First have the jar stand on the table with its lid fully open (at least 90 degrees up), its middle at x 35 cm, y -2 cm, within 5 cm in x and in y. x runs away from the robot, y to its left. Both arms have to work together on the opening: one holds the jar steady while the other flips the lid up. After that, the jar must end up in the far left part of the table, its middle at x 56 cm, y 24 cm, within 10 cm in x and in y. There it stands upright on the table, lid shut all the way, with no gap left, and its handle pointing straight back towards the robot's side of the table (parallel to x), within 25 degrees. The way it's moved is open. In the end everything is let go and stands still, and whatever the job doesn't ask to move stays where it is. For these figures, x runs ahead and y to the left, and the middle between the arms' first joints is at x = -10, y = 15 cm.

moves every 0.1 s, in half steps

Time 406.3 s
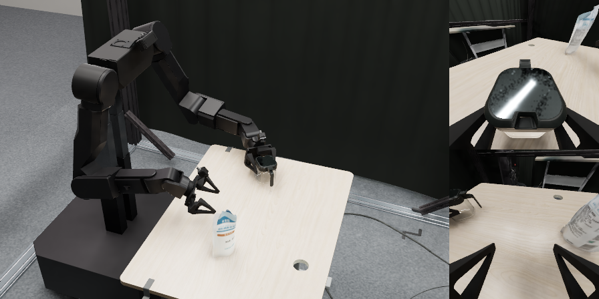C535 R491786583587549494491503400099e374780597 L537794636525529408404498473073e472773734

R487452492494468509500 L458460450495532495490
R489452494494466509500 L457464452496532497490
R487456496492466511500 L458476450498530498490
R487456496492466511500 L456482448496530499490
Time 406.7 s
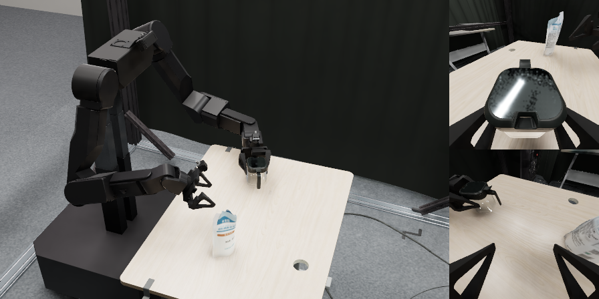C535 R487779583581557515516503401099e374774582 L527790627504528404400500495073e477770730

R490458500492466511500 L452488447496532499490
R491466503490466510500 L454490449498532500490
R499480506492464511500 L456490452498532500490
R506496503491466515500 L456490450498530500490
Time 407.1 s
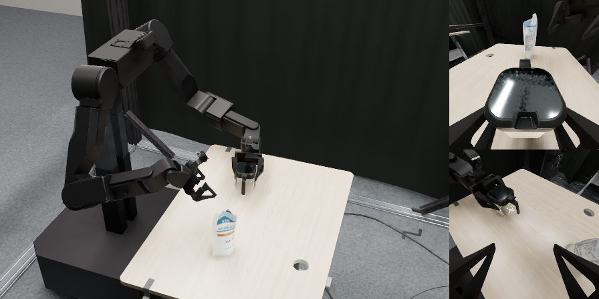C535 R486772586570564532541501409099e378765568 L516789618482527406402500519073e484766723

R512506502491468515500 L454490449500530500490
R513506504491466515500 L452490449498532500490
R513508504489466514500 L452492449498532502490
R514506500488472512500 L459492452500528502490
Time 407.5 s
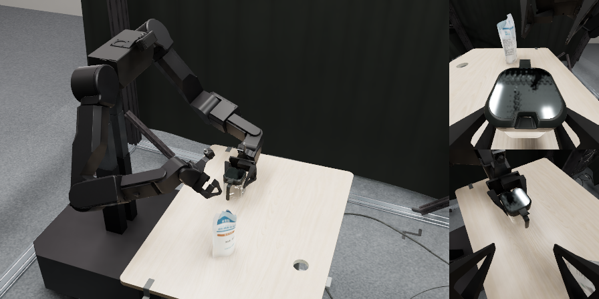C535 R487773589556571543561500421099e386759559 L507789610463527411408500538073e489761714

R511506498494484509500 L475496467500518500490
R506506499495484507500 L480498474500514500490
R504506501495484507500e525466472 L481500481500516502490
R509502497493486507500e527462470 L480498476500516502490
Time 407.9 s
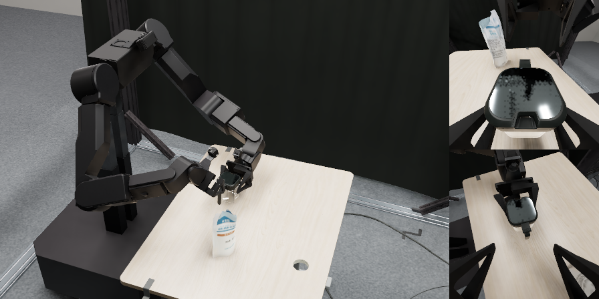C535 R489774590546575547572500430099e393754555 L501791604451527417414499551073e493756706

R503502494493488505500 L484492475498512500490
R505502497497490504500 L487492480498508500490
R502504498497492506500 L490496486500508500490e518474481
R505502495495494503500e515474482 L492494486500508500490e518470479
